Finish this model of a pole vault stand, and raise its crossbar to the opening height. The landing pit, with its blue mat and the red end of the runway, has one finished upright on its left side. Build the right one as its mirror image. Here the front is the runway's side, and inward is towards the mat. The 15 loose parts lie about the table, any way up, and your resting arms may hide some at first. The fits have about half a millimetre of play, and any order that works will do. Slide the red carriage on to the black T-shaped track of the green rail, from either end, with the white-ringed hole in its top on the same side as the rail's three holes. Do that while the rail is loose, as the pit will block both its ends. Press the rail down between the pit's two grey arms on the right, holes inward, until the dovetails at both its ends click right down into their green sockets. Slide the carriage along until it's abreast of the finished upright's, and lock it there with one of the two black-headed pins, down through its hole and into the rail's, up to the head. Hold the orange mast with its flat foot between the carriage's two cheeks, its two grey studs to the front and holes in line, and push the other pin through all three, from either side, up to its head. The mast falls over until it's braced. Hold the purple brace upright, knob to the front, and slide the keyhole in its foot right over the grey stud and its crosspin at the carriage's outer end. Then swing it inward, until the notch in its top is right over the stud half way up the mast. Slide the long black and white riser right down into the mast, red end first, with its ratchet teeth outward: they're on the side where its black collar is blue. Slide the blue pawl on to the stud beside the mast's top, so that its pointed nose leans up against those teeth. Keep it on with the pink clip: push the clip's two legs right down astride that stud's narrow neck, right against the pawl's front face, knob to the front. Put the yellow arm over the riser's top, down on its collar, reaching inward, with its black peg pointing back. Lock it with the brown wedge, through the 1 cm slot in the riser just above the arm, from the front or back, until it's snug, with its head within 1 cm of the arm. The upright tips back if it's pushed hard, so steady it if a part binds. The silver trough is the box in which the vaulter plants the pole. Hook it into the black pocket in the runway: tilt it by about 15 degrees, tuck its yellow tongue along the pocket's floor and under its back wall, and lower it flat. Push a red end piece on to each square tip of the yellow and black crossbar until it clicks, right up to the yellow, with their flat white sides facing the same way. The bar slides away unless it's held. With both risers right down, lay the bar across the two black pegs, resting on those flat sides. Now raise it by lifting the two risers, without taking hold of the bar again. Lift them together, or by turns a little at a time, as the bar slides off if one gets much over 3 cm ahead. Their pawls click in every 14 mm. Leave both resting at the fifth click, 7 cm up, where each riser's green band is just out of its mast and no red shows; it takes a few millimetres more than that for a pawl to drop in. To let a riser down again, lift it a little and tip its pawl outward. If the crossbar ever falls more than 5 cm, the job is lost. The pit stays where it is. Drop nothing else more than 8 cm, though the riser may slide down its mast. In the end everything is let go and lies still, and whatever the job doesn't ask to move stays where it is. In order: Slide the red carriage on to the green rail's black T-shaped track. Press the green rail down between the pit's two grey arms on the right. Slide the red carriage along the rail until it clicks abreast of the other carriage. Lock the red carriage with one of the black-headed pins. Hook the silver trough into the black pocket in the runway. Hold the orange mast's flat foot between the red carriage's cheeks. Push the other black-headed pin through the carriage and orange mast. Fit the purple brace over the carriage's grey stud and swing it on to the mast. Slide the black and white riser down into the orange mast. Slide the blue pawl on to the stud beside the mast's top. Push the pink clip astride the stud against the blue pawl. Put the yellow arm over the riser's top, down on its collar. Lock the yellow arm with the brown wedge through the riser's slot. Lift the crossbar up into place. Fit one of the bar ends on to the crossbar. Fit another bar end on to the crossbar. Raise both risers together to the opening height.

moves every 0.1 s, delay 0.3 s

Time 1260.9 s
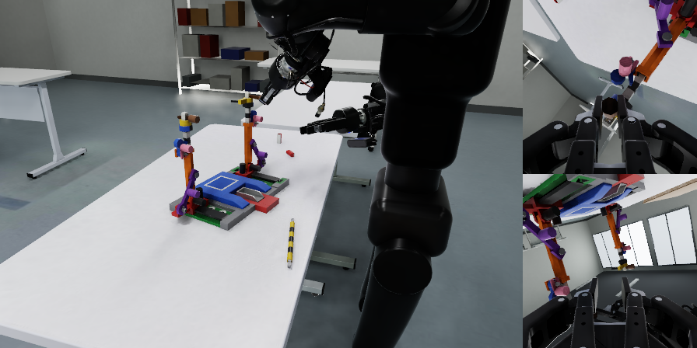C524 R529582505413508451455528585030e616533568 L501560510465560571451553431017e507501407

L500500496
L500500494
L500500493
L500501493
L500501494
L503501495
L505501496
